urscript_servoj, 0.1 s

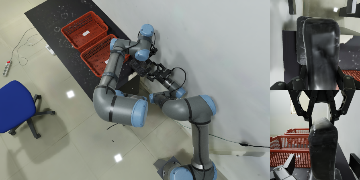R joints -28 -143 -98 62 124 0, 341 360 887, -10 99 0, 99 10 -1, 88. L joints -50 -70 -125 -72 95 123, 337 447 922, -1 11 -99, -99 -10 0, 47. Camera -105 -21 1969, 22 26 -94, 77 -64 0
servoj([-0.4957, -2.5036, -1.7166, 1.0827, 2.1696, -0.0048]) # right
rq_move(0) # right
servoj([-0.8772, -1.2279, -2.1788, -1.2489, 1.6586, 2.1543]) # left
rq_move(118) # left

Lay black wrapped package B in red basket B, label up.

servoj([-0.5140, -2.4906, -1.7999, 1.1645, 2.1715, 0.1221]) # right
servoj([-0.8149, -1.2028, -2.1953, -1.2309, 1.6271, 2.2264]) # left
rq_move(234) # left
